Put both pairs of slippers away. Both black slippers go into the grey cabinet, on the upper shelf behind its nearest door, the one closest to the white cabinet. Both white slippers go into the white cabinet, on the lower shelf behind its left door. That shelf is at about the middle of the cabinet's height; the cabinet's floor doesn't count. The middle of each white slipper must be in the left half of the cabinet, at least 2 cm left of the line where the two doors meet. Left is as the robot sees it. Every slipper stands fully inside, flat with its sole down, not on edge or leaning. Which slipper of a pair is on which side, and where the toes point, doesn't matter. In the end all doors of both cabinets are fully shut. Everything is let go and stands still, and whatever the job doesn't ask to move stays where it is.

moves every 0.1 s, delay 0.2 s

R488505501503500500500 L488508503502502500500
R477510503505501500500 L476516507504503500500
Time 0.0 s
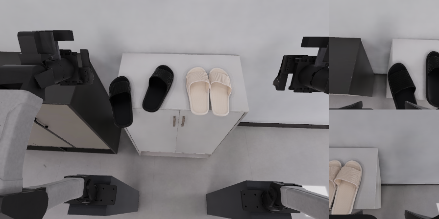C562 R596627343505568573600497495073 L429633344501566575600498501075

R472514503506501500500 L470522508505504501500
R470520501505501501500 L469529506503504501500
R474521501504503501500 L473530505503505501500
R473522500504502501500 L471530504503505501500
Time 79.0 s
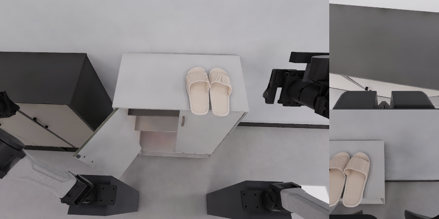C562 R587631334504568573600499495073 L344680340492564576599498512000

L504500493
L503499495
L502498496
L500497498
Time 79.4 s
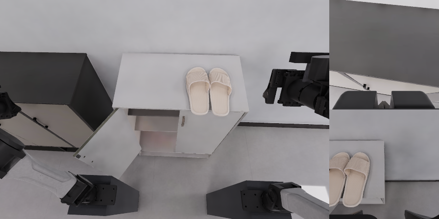C562 R587631334504568573600499495073 L345681339493566575599497511000

L499496499
L499496500
L499498500
hold
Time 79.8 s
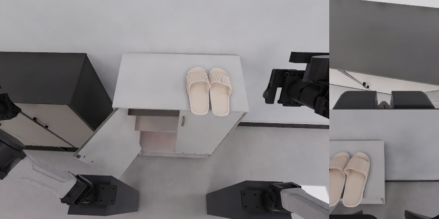C562 R587631334504568573600499495073 L346681338493566575599497512000

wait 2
L513499506
L527497510499498501500
L538494514499497501500
L543490520
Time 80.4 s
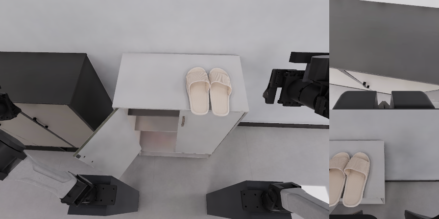C562 R587631334504568573600499495073 L347681337492567574599497513000

L540489521501498502500
L537491517501497501500
L526495513500496501500
L528496512500497500514
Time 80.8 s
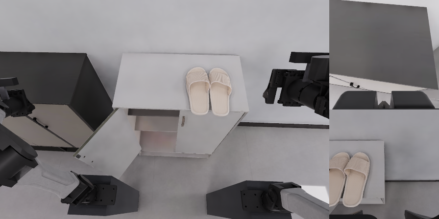C562 R587631334504568573600499495073 L362679340493568573599499511000

L531496513500497500506
L539496514500497500505
L532496513501497500495
L531496513502497500508
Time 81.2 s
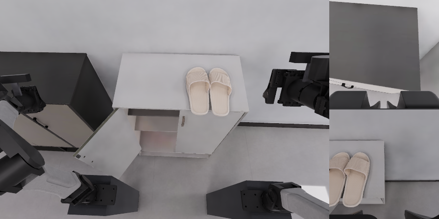C562 R587631334504568573600499495073 L373678343492569572599500512006

L531496512501497500506
L537497512501497500505
L532496512
L532496512502497500500
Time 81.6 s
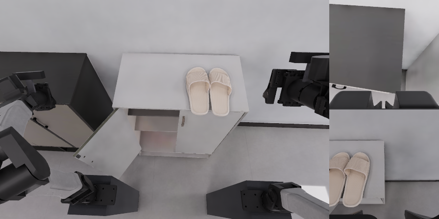C562 R587631334504568573600499495073 L384677345491569572599501511006

L532497511502496500500
L538497511501496500500
L533497511501497499500
L532497511502497499508
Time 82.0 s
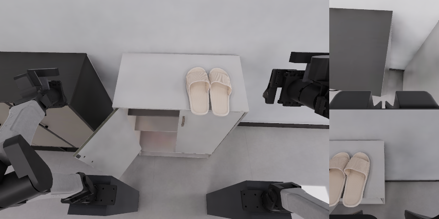C562 R587631334504568573600499495073 L396676348491569572599503510006

L533498509502496500508
L538498509502496500500
L534498509502497499500
L532497510502497499500
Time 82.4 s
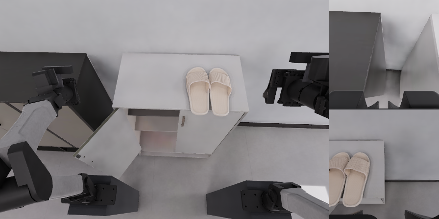C562 R587631334504568573600499495073 L407676350491569572600504509015

L533498509502496499500
L539497509502496500500
L535497509503498499500
L533497509503497499507
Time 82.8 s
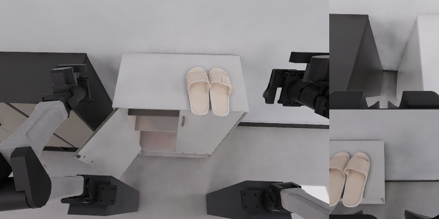C562 R587631334504568573600499495073 L419675351491568572600505508014

L534497510503496499507
L540497511503496500505
L536497511503498499500
L535497513503497499500
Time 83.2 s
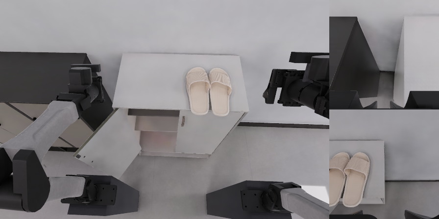C562 R587631334504568573600499495073 L431675352491567573600506507022

L536497514503497499500
L542496515503497500500
L538497513503498499500
L537498511503497499507
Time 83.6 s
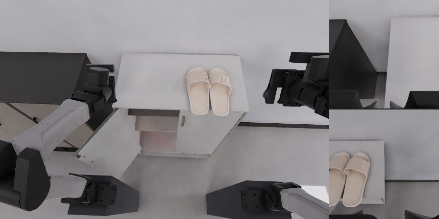C562 R587631334504568573600499495073 L442675353491566575600507506022

L537499510502497499507
L543500511502497500500
L539500509
L538502506501498500500
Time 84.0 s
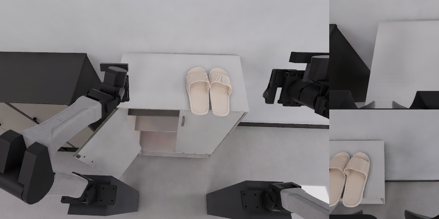C562 R587631334504568573600499495073 L454674354491564577600508505030

L537503505501497500500
L543504505501498501500
L538504504
L538504504501498500500
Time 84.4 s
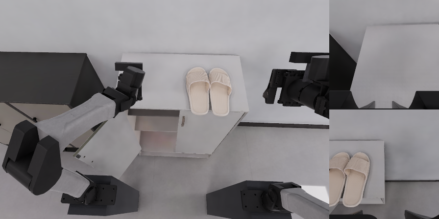C562 R587631334504568573600499495073 L466674356492562578600508504029

L538504504501498501500
L545505505
L540506503501499501500
L539507501501499501500
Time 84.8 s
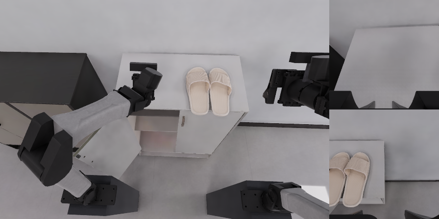C562 R587631334504568573600499495073 L476674356492560580600509503029

L538507501501499501500
L544507503501499501500
L540507501501500500500
L540508500501500501500
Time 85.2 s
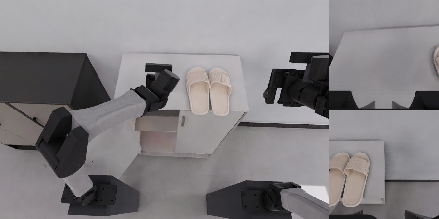C562 R587631334504568573600499495073 L490674357493558581600510502029

L540510500502499502500
L545510501502499502500
L540511499
L534512498501499502500
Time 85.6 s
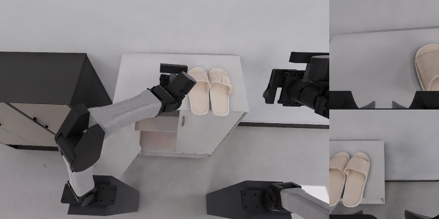C562 R587631334504568573600499495073 L503674357494555583600510500029

L527511500
L525512501501498502500
L524513499501499502500
L521513497
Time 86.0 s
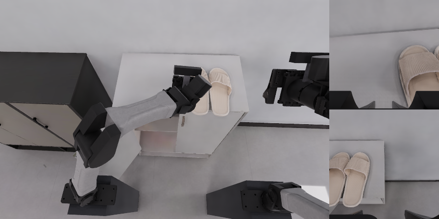C562 R587631334504568573600499495073 L513675357494553585599511500029

L519513498
L517511499500499501500
L515511500
L515512498500499501500
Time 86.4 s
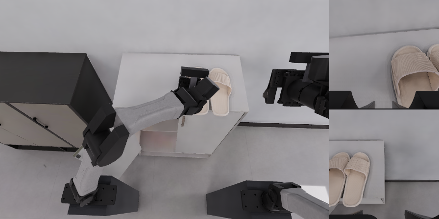C562 R587631334504568573600499495073 L517676357494552585599512500029

L516513498
L514513497500500502500
L512513497
L509512498
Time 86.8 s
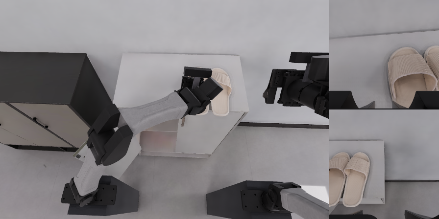C562 R587631334504568573600499495073 L520675358494551586599511501029

L508512499
L508512499
L508512499
L507511498
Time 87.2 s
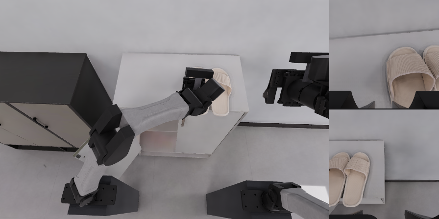C562 R587631334504568573600499495073 L521676358493550586599512501029

L504507497
L502501499
L501497501
L501497502
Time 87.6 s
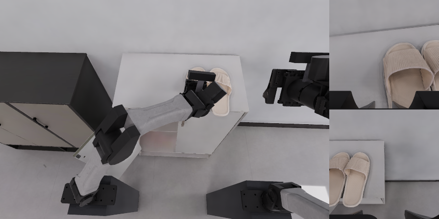C562 R587631334504568573600499495073 L523679357493551586599514500029

hold
hold
hold
L500505511
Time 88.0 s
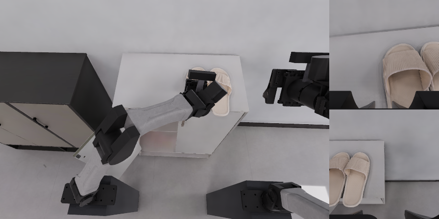C562 R587631334504568573600499495073 L523678357493551586599513500029

L502508521
L503511527
L500511531
L498508529
L501504527
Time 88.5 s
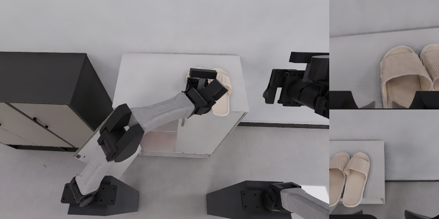C562 R587631334504568573600499495073 L524681361492551586599513502029

L503502521
L505502516500502498500
L504503509499502499471
L504503506499502499471
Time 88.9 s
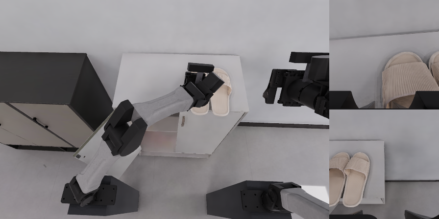C562 R587631334504568573600499495073 L523683369490550586599514503029

L501503503499503500484
L501502502499502499495
L501502502499502499495
L501502502
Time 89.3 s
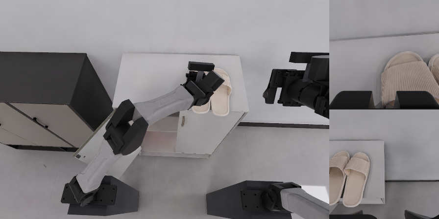C562 R587631334504568573600499495073 L524683370491550586599513503005

L501502502
L501502502
L500498500499501500496
L498493498498501501496
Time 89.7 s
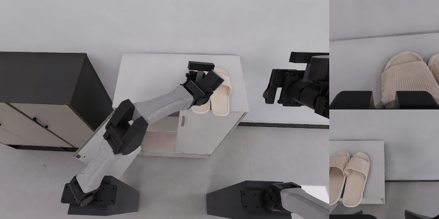C562 R587631334504568573600499495073 L524683371491551586599513502004

L495481495498501502496
L493468494497501503496
L491448494499500501496
L490429495502500498496
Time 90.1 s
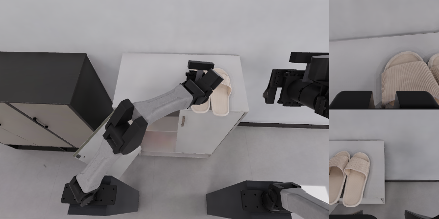C562 R587631334504568573600499495073 L524682371492552585599513501004

L492437497504499497496
L491448497504499497496
L493458497504498498496
L494465497504498498496
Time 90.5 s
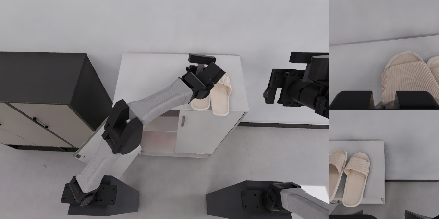C562 R587631334504568573600499495073 L523674370493554584599515499004

L496467498504498498496
L497468499505498497496
L497469500505499497496
L498473501505499497496
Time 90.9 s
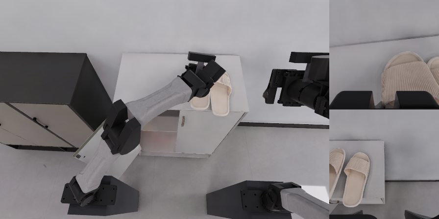C562 R587631334504568573600499495073 L522672369492555583599516499004

L499481501504499498496
L500493501
L500504501
L500509500
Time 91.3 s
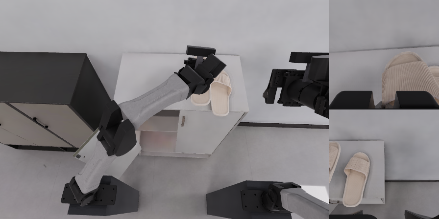C562 R587631334504568573600499495073 L522663369493551586599512501004

L500509500
L501509500
L501509500
L500509500
L500508500
L500508500
L501507500
L501506500
